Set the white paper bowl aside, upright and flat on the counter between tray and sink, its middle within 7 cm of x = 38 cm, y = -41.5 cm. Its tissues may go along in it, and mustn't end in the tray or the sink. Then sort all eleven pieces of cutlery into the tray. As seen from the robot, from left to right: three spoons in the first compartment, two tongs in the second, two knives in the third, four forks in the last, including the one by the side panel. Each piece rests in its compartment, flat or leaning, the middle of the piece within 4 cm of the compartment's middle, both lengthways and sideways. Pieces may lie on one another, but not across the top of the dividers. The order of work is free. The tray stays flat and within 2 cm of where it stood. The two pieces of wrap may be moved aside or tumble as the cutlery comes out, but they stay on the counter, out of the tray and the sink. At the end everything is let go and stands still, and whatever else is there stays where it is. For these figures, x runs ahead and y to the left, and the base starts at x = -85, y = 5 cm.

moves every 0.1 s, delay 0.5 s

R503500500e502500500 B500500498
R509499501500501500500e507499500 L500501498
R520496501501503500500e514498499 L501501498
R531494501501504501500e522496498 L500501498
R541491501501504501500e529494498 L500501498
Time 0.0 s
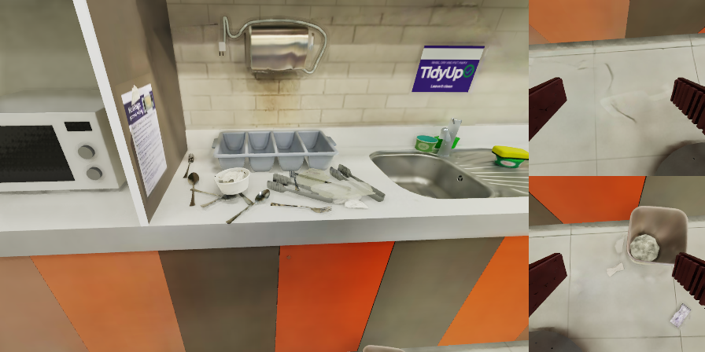C529 R597732338496585552600503502092e608654208 L405737318501585553600500499092e400651189 E500529

R551486502502505500500e535492497
R559480502503507500500e542488496
R565474502503508500500e547484495
R569468502503507500500e551479495
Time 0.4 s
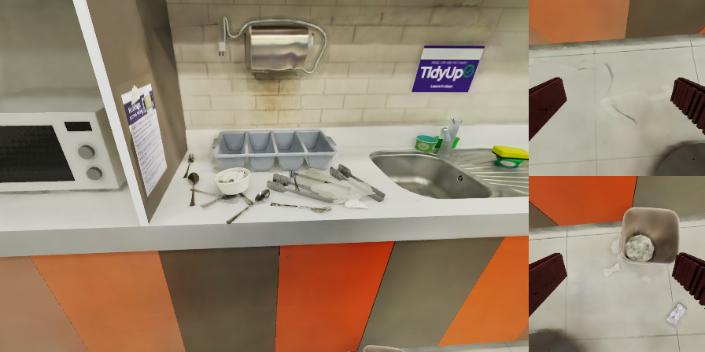C529 R606730338498585553600504498092e615653207 L405737319501585553600500499092e400651189 E500529

R572460503504507501500e554474495
R573451503504508501500e556468495
R571443504505507500500e557461495
R568435505505506500500e557454494
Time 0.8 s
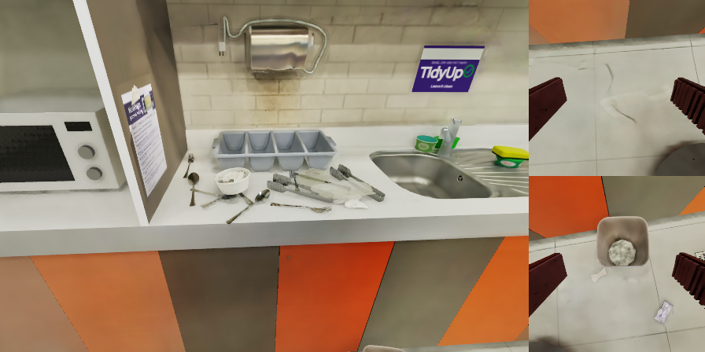C529 R631721339503583556599505487092e632647206 L405737319501585553600500499092e400651189 E500529

R563428504505506501500e555447495
R556421505505505501500e552439495
R547415505505505501500e548433497
R536411506505504501500e542427498
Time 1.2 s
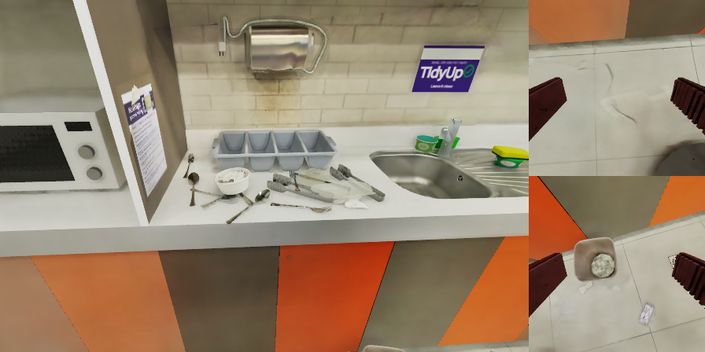C529 R662700341508580560597507477092e655633204 L405737318501585553600500499092e400651189 E500529

R525409506504502501500e536421500
R514408506503502502500e529417501
R502409505502501502500e520415503
R491412505501500501500e512412504
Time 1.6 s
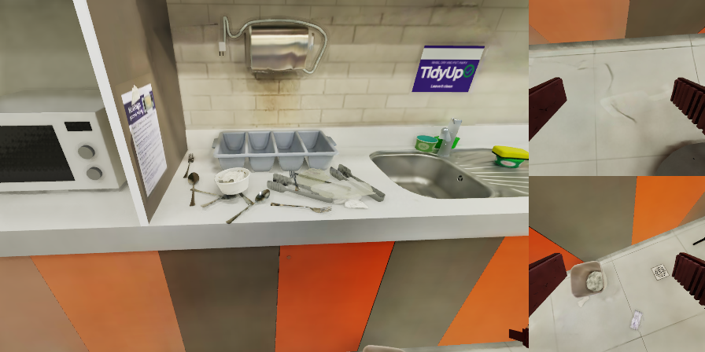C529 R685666344512575565594512469092e677608203 L405737318501585553600500499092e400651189 E500529

R482414504501501501500e502412505
R469428502498500502500e494413508
R463431502498500502500e486415509
R456440500497500502500e478418510
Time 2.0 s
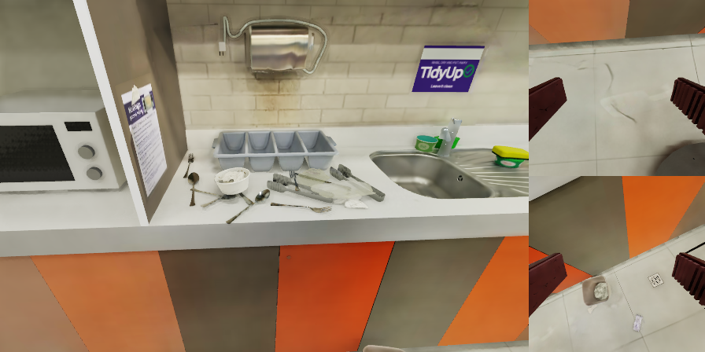C529 R690627346511573568593517467092e689573203 L405737318501585553600500499092e400651189 E500529

R450448498496500501500e471422511
R447457496495500501500e465428512
R446465493494501501500e460434512
R446472492494502500500e456440512
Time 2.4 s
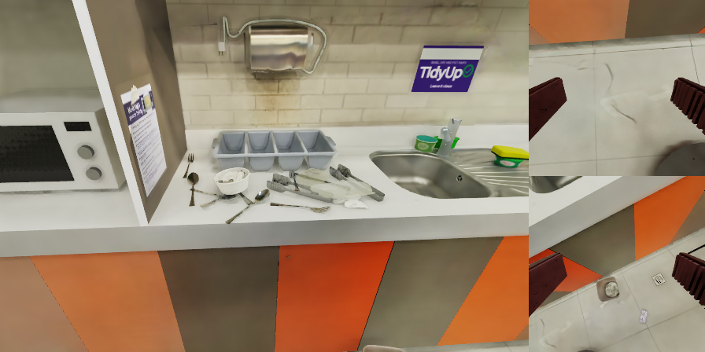C529 R678594346509574567592520465092e688536206 L405737318501585553600500499092e400651189 E500529

R447481491494502500500e454447512
R449487490493502500500e453454512
R453491489493503500500e453460512
R457496489494503500500e454467510
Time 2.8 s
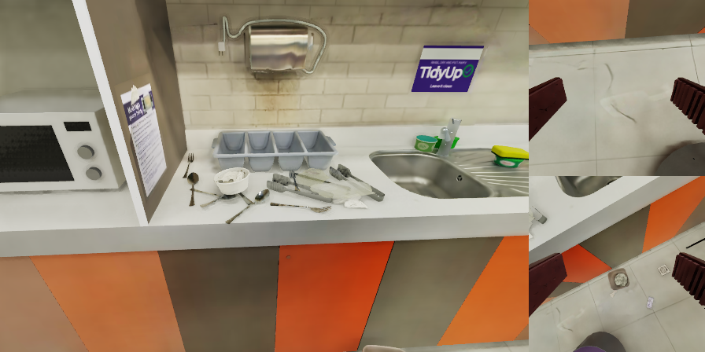C529 R654576344508579560591519463092e674505211 L405737318501585553600500499092e400651189 E500529

R461500489495503499500e457472508
R466502489495504499500e460478508
R471502490496503499500e465482506
R476503492497502499500e470487505
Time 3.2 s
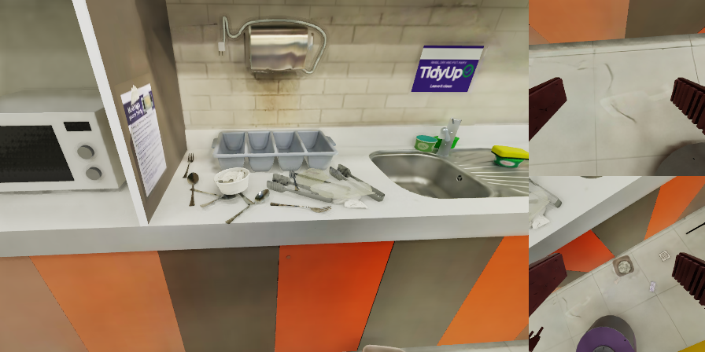C529 R632570338510585551589515457092e655484216 L405737318501585553600500499092e400651189 E500529

R482502494497502500500e476490504
R487501497e484494503
R493500499500501500500e491497502
R498499501e497499501
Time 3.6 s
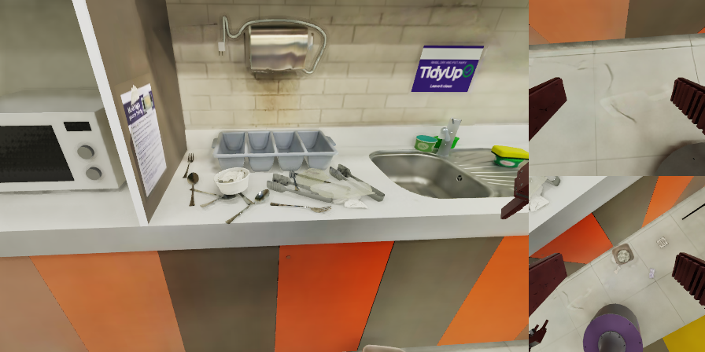C529 R619571333513589544587511452092e639475219 L405737318501585553600500499092e400651189 E500529

R500498502
R499498502
R499498502
R500498502
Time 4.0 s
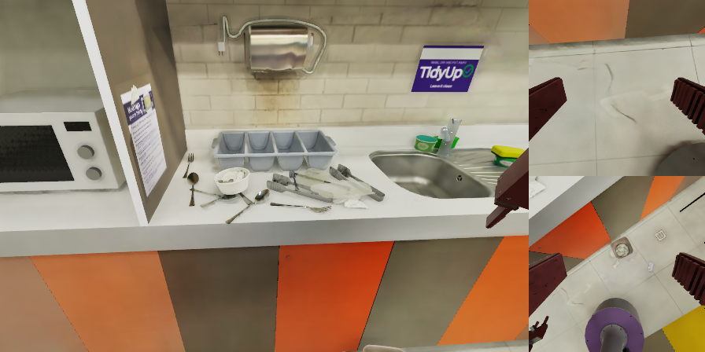C529 R612573330515590540586508449092e630471220 L405737318501585553600500499092e400651189 E500529

R500499502
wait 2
B505501504
B510502508
B514503511
B518504512
B519505513
B520505513
B520505514
B520505514
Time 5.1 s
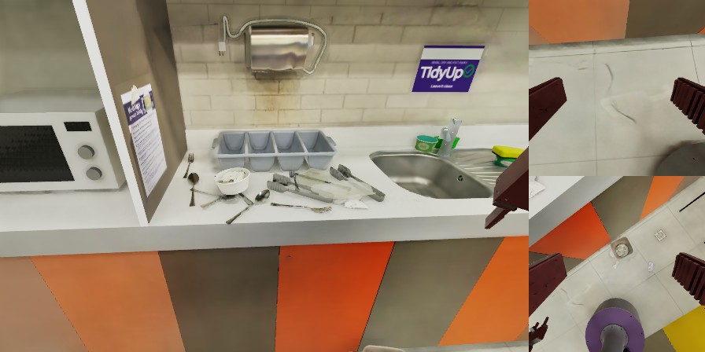C529 R611573330515590540586508449092e629470221 L405737319500585553600500499092e400651189 E500529

B520505514
B519505513
B519505513
B519505514
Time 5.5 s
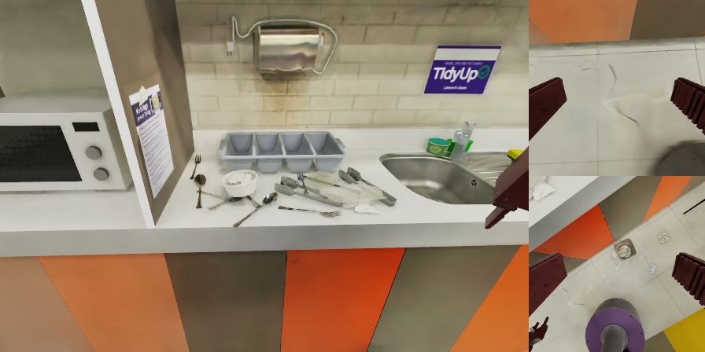C528 R607569333515590540586508450092e626466224 L401733320500585553600500500092e397646190 E500529

B519505514
B520505514
B520505514
B520505514
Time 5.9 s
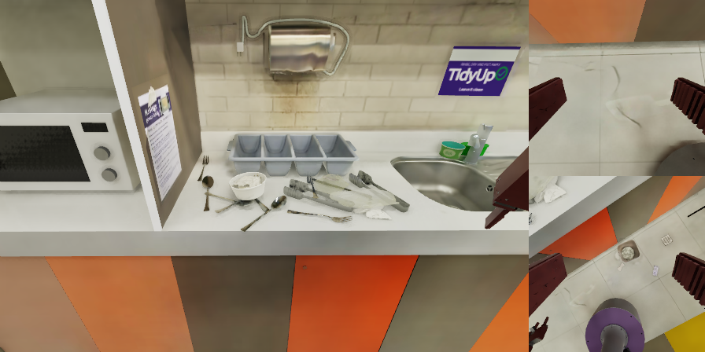C528 R606571332515590540586508449092e625468223 L400735320500585553600500499092e396648190 E500529

B520505514
B520505513
B519505513
B519505513
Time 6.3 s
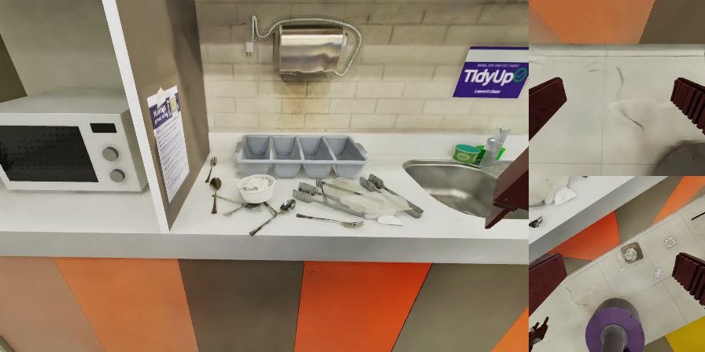C529 R607570331515590540586508449092e626468222 L401734319500585553600500499092e396648190 E500529

B519505514
B520505514
B520505514
B520505514
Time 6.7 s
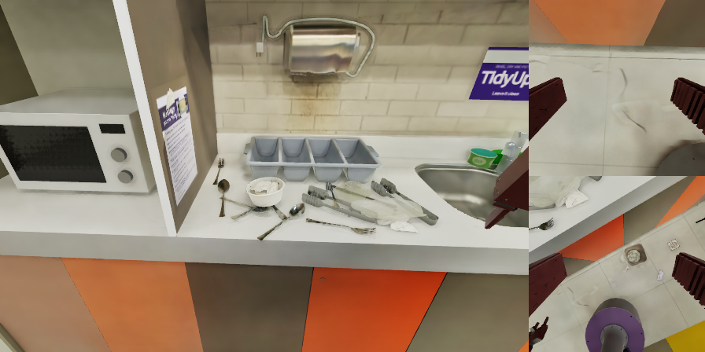C529 R609571332515590540586508449092e628468222 L403735319500585553600500499092e398649190 E500529

B520505514
B520505514
B520505514
B520505514
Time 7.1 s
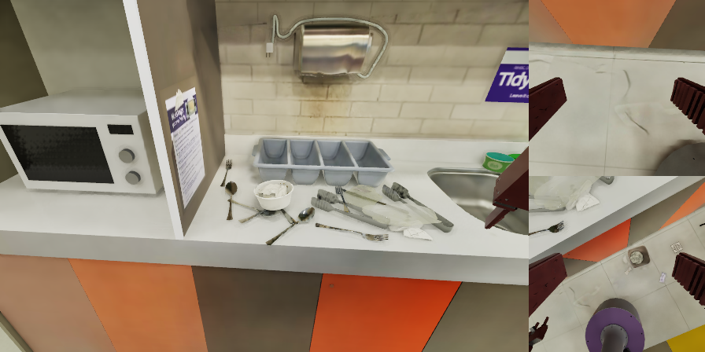C530 R609572331515590540586508449092e629469222 L403736318500585553600500499092e399650189 E500529

B519505513
B519505513
B519505514
B520505514
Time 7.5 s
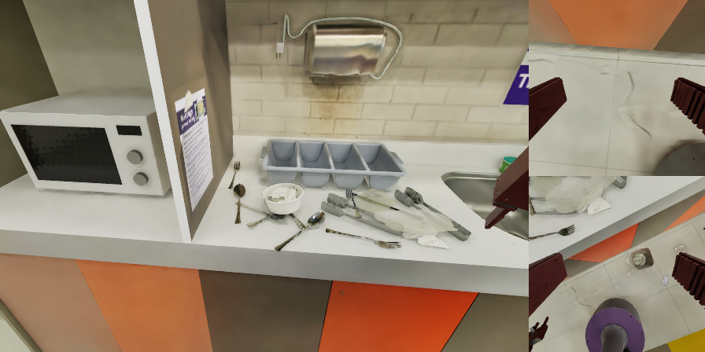C529 R606571331515590540586508449092e625469222 L400735318500585553600500499092e396649189 E500529

B520505514
B520505514
B520505514
B520505514
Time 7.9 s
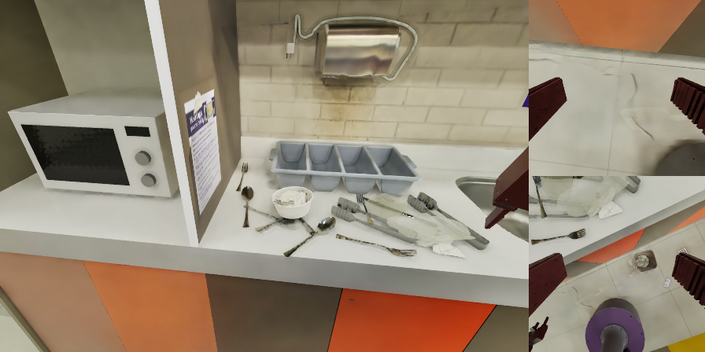C529 R607572330515590540586508449092e626469221 L401736318500585553600500499092e396649189 E500529

B520505513
B520505513
B520505513
B520505514
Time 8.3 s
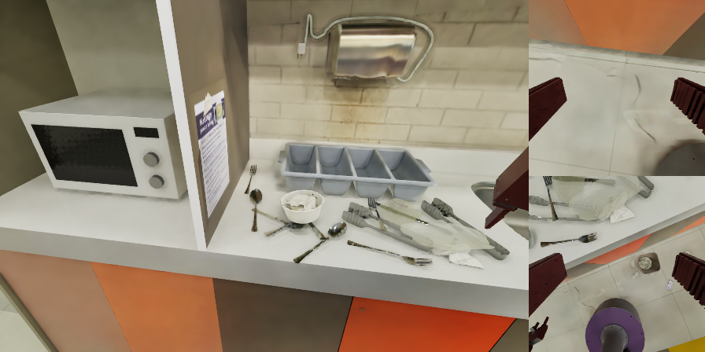C530 R606573329515590540585508449092e624470220 L400737318501585553600500498092e395651189 E500529

B519504514
B519504514
B519504514
B520505514
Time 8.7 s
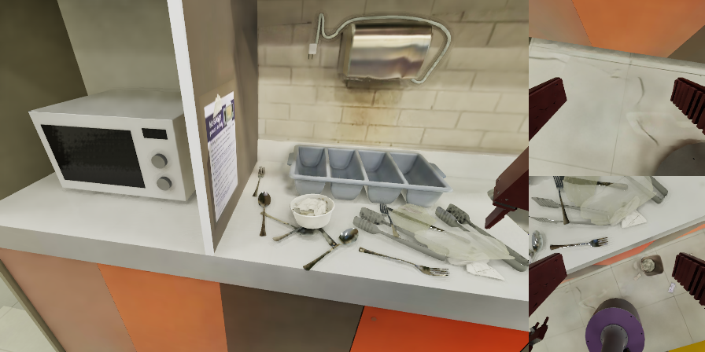C529 R609571333516590540585508449092e627469224 L403736323501585553600500498092e397649194 E500529

B520505514
B520505514
B520505514
B520505513
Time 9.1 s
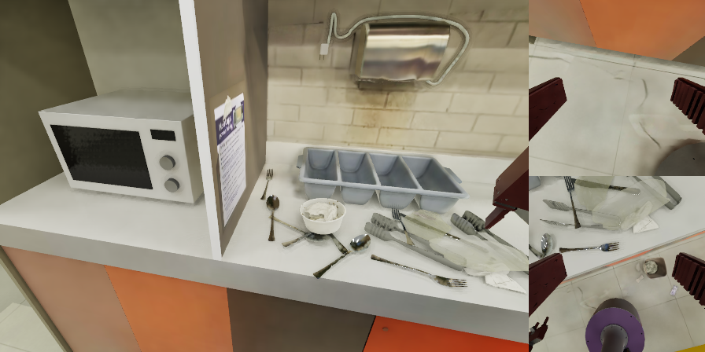C529 R608569333516590540585508448092e625467224 L401733322501585553600500498092e396647193 E500529

B520505513
B520505514
B520505514
B520504514
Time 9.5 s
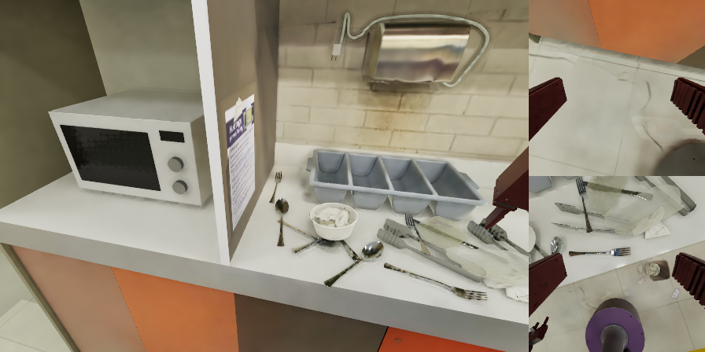C529 R607571334515590540586508450092e627469225 L401735320500585553600500500092e398649191 E500529

B520504514
B520504514
B520505513
B520505513
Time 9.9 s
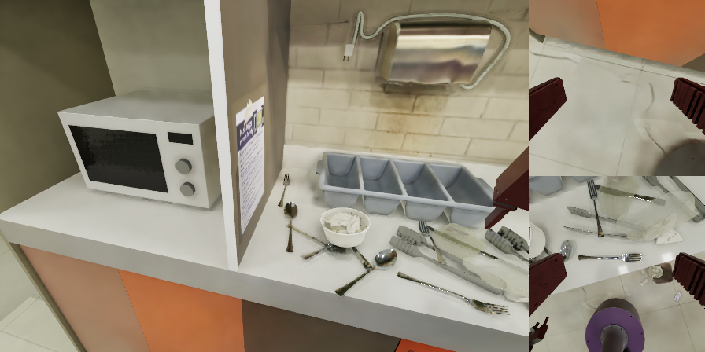C529 R609574331515590540586508450092e630472222 L404738316500585553600500500092e400652187 E500529

B520505514
B520505514
B520504514
B520504514
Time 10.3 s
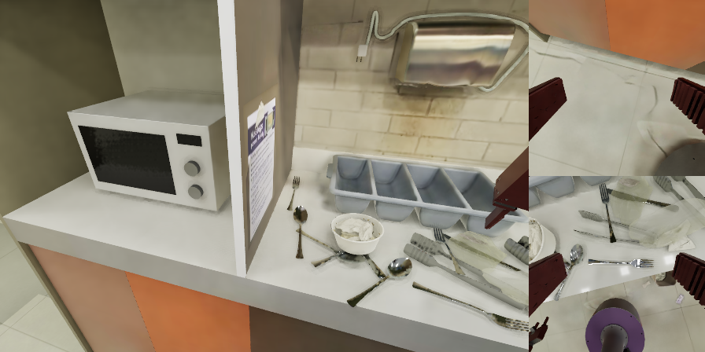C529 R606575330515590540586508450092e626472221 L400739315500585553600500500092e397653186 E500529

B520504513
B519505513
B519505513
B519505514
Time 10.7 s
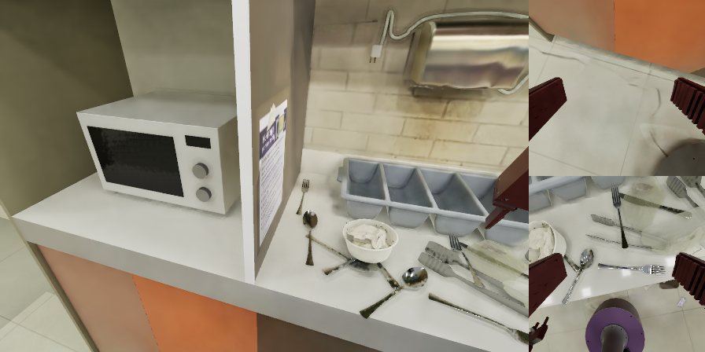C529 R608570333515590540586508449092e627467224 L402734321500585553600500499092e397647192 E500529

B520505514
B520504514
B520504514
B520504514
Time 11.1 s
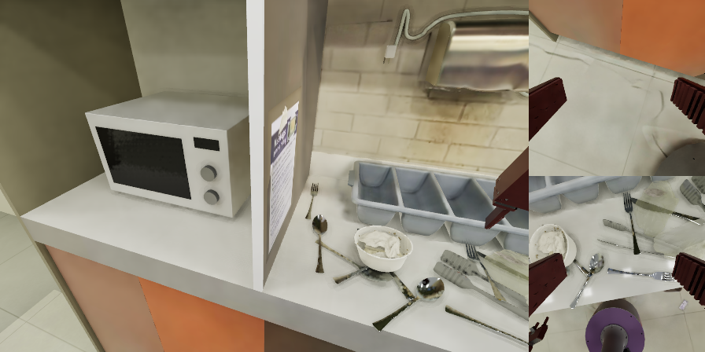C529 R608573332515590540586508450092e627470223 L402737318500585553600500500092e398651189 E500529

B520504514
B520505514
B520505513
B520505513
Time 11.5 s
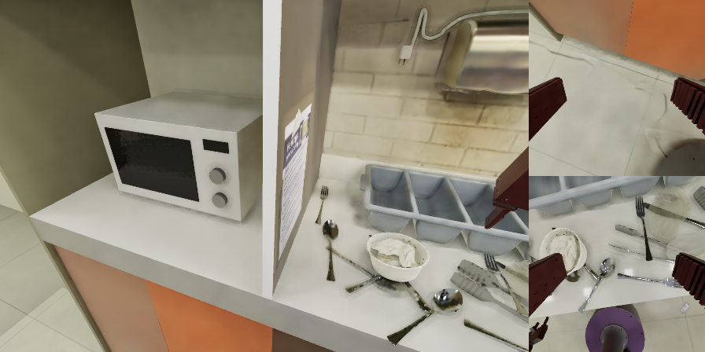C529 R609573336515590540586508449092e628471226 L403737324500585553600500499092e399651195 E500529

B520505513
B515503510
B510502507
B506501504
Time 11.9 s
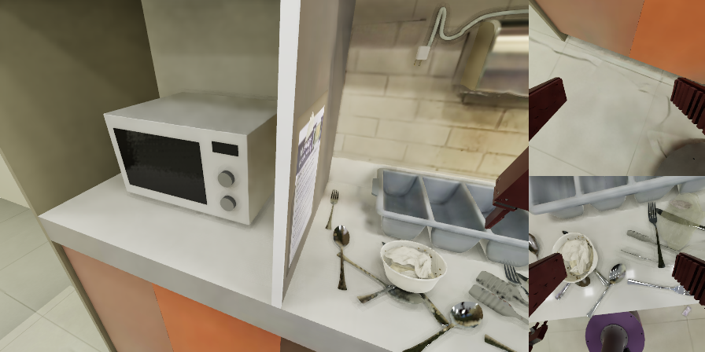C529 R607572329516590540585508448092e624469220 L400736319501585553600500498092e395649190 E500529

hold
hold
hold
hold
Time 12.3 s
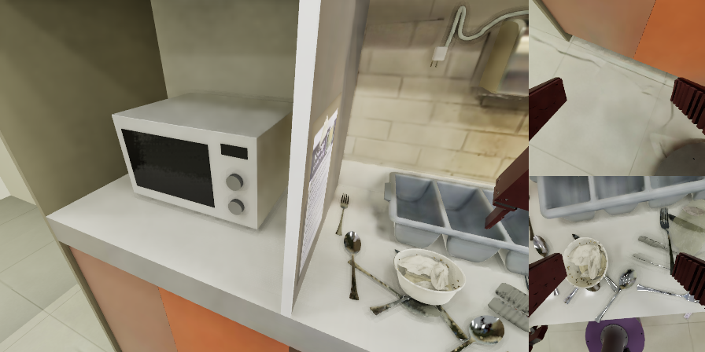C529 R607571328515590540586508449092e625468219 L401735316500585553600500499092e396649187 E500529

E256556
E256556
E302519
E372501
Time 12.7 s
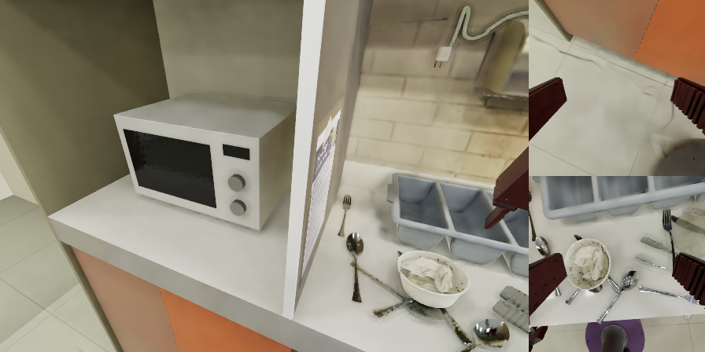C529 R607571328515590540586508449092e626468219 L401735316501585553600500499092e396649187 E497530

E444500
E488500
hold
hold
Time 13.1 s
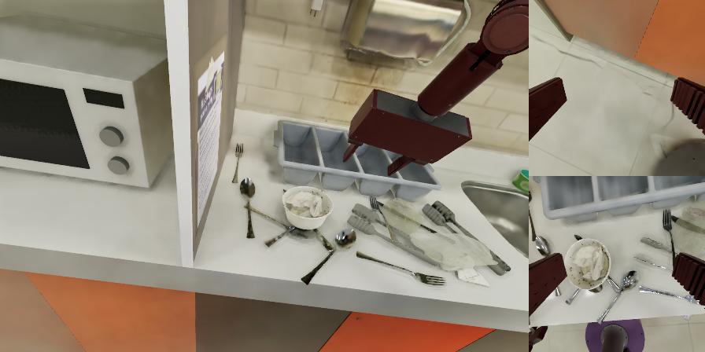C538 R568568359500590543598508484092e626466264 L381732273481585549593500535092e424646151 E474540

R498507496497505500460
R496513493493510500460
R494522489490515500460
R492528486487519501472
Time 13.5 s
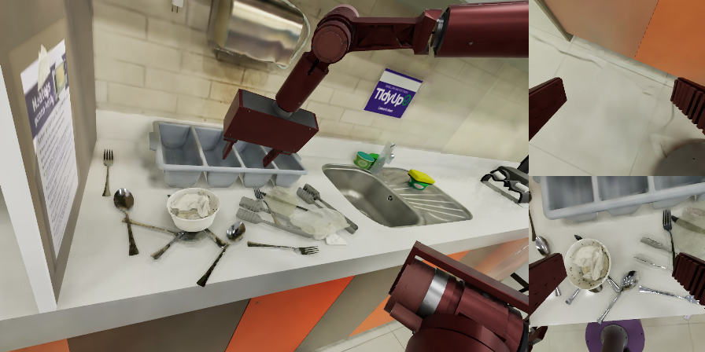C531 R511571381482590539596508526092e602468319 L377735224462585537570500571092e466648131 E451540

R491530484486520502489e481507528
R490531484486521504500e488511533
R491527486488517504500
R493522489491514504500
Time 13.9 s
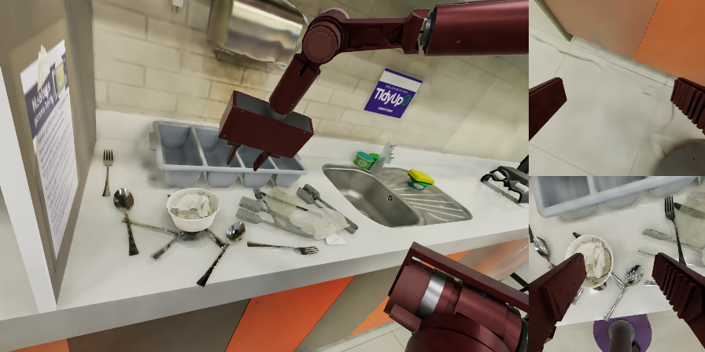C531 R509576378486593533599511511039e596468322 L377735224462585537570500571092e466648131 E451540

R495516492494511503500e504511522
R497512494495507502500e508513524
R498506497497503502500
hold
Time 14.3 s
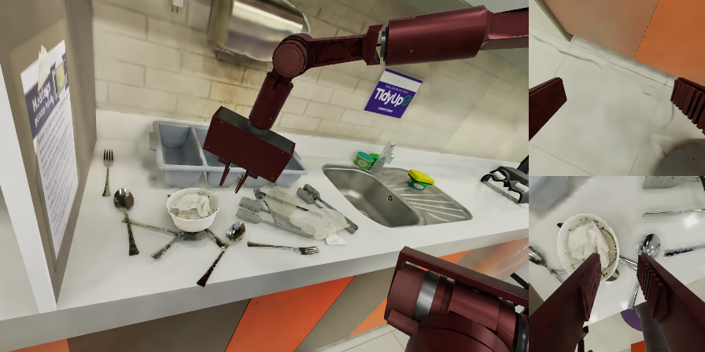C531 R506587372490598519597514482030e589470330 L377735224462585537570500571092e466648131 E451540

hold
hold
R500507501
R500514502501500499500
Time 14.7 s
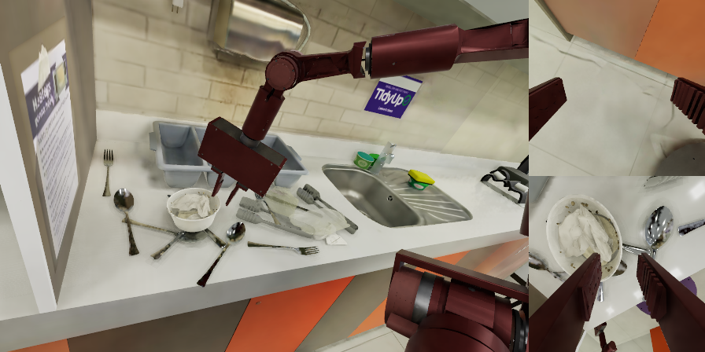C531 R504593369488599511593516466030e589474338 L377735224462585537570500571092e466648131 E451540

R500521503
R499526504e490509516
R498523503e491509516
R498519502
R499514502
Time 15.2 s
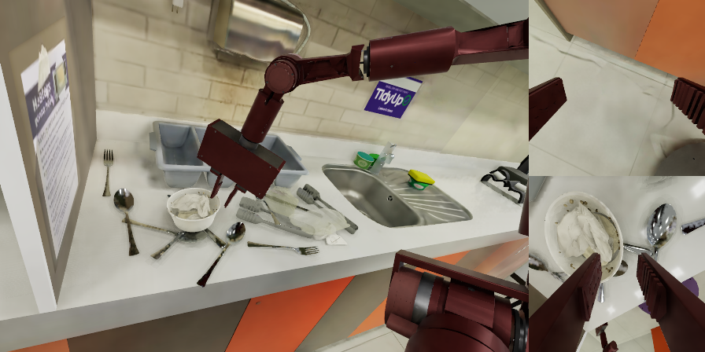C531 R503596369487599511593516466030e588475340 L377735224462585537570500571092e466648131 E451540

R499509501
R499504500
hold
hold
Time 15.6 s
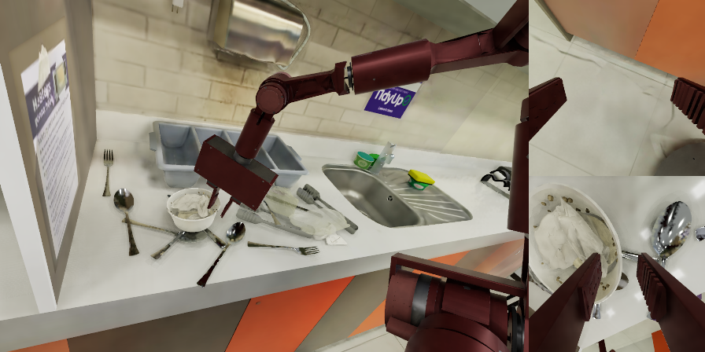C531 R503606371488599512593516466029e584477344 L377735224462585537570500571092e466648131 E451540

hold
R500501500500500500471
R500501500500500500471
R500500500500500500494
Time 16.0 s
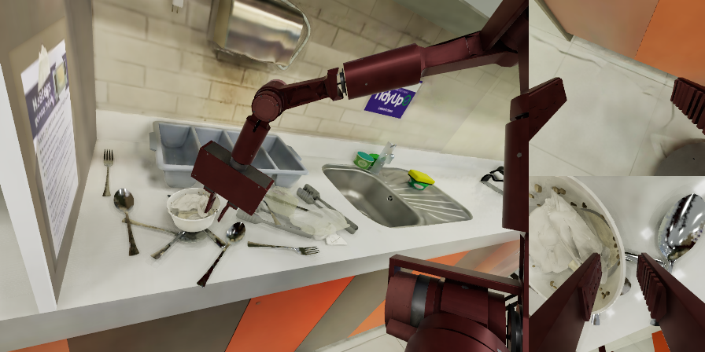C531 R502608371487599512593516467029e582478345 L377735224462585537570500571092e466648131 E451540

hold
hold
hold
R504490502501500501497
R509481503501500502497
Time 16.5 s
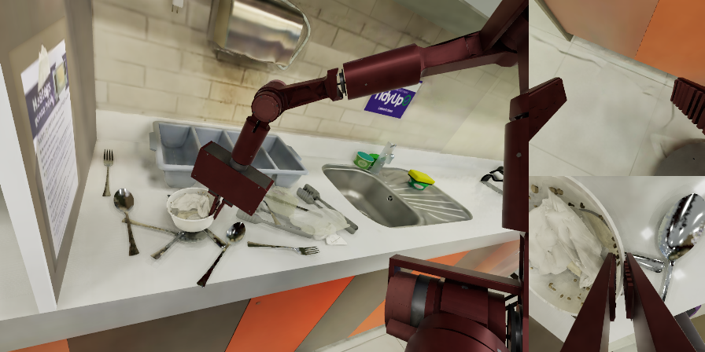C531 R502608371487599512593516467005e582478345 L377735224462585537570500571092e467648131 E451540

R519473508501500503497
R528469512501500504497
R540474518501500504497
R550480523501500504497
R555488525500501503497
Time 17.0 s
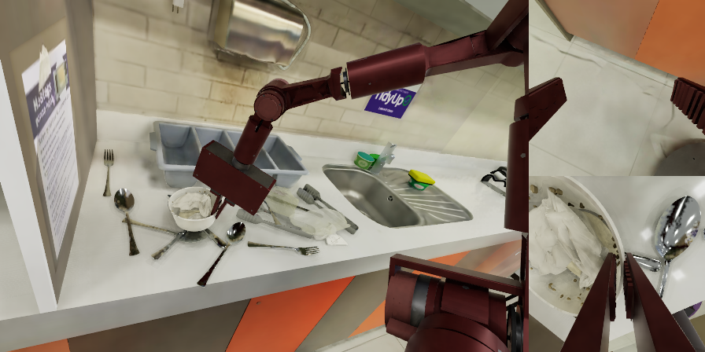C531 R504605371487598513593517467005e588477344 L377735224462585537570500571092e467648131 E451540

R556494526
R556498526500500502497
R557501526
R556500526500501502497
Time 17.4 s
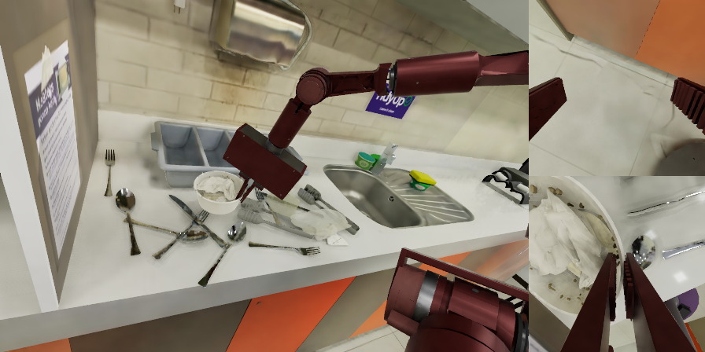C531 R521593379481597514592522468005e610480340 L377735224462585537570500571092e466648131 E451540

R556500526
R556500526501500502496
R557500526
R556500526
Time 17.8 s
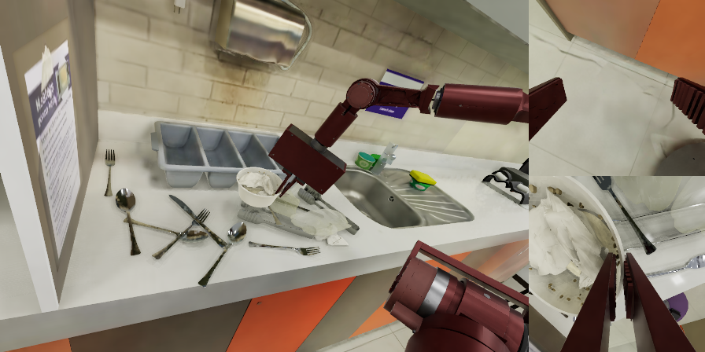C531 R546592391480597514592524468005e635490336 L377735224462585537570500571092e466648131 E451540

R556501526500501502496
R557501527
R556501527
R552501532
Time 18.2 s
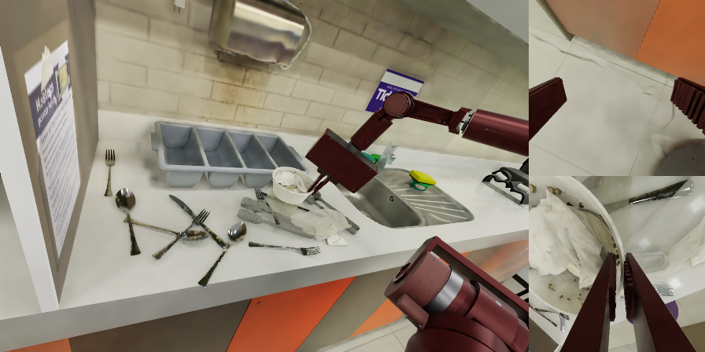C531 R571592403478596515591526468005e652502331 L377735224462585537570500571092e466648131 E451540

R550502537500501502496
R540505544
R530508552
R512510557
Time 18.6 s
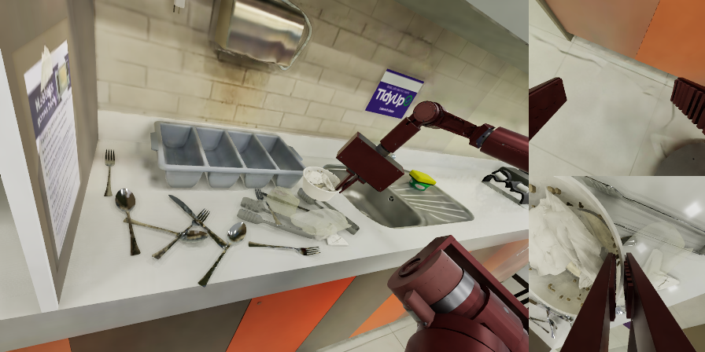C531 R595592415477596515591527468005e660512328 L377735224462585537570500571092e466648131 E451540

R497512559
R487513558
R481515556
R482521548
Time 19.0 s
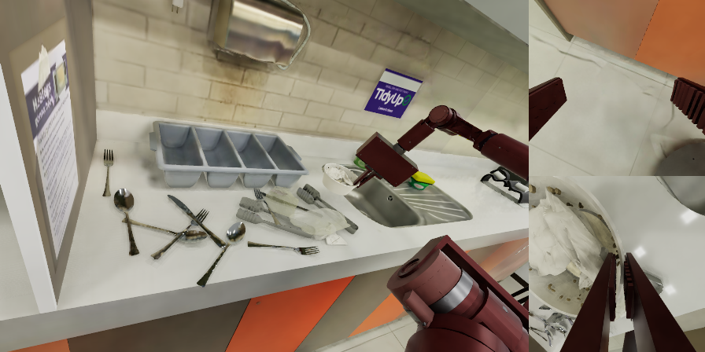C531 R613593435475595516590529467005e658518338 L377735224462585537570500571092e466648131 E451540

R484524541
R490529527
R494530515
R498524507e496517508
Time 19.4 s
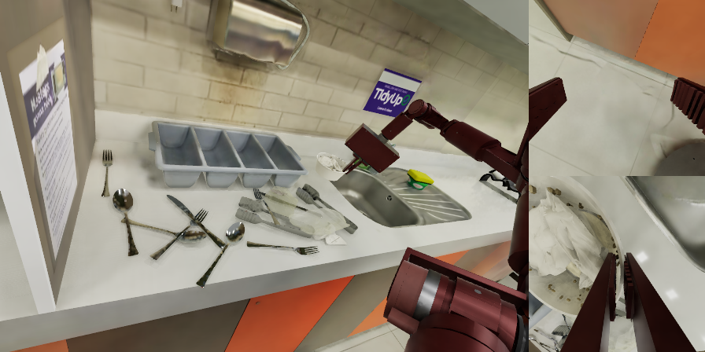C530 R607597461474595515590530468005e642522359 L377735224462585537570500572092e467648131 E451540

R500518502e504514502
R501509500
R501503499
hold
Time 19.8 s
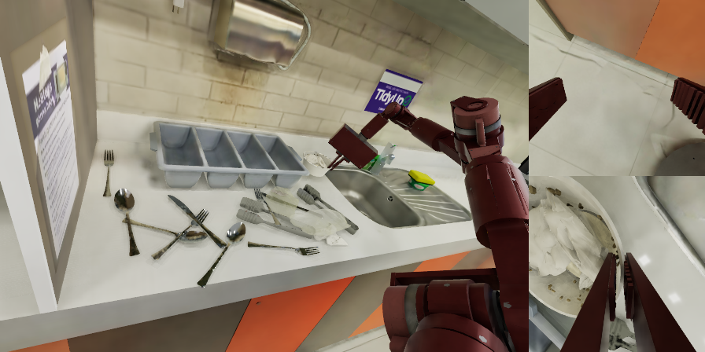C530 R601608474475596514590529467005e627526372 L377735223462585537570500572092e467648131 E451540

hold
hold
R501499500500500500540
R501499500500500500540
